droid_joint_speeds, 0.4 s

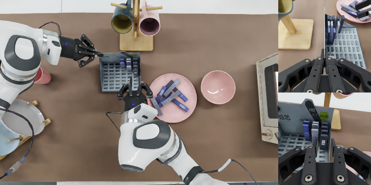R joints 51 16 -10 -116 -89 145 112, 576 12 127, 86 -1 -52, 4 -100 9, 30. L joints -1 29 -12 -91 -52 117 108, 683 157 131, 1 -77 -63, -100 -1 0, 3. Camera 439 -1 854, 12 0 -99, -1 -100 0

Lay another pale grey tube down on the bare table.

[-0.18, -0.18, 0.09, -0.14, 1.31, 0.10, -1.48, 0.66, 0.00, 0.00, 0.00, 0.00, 0.00, 0.00, 0.00, 1.00]
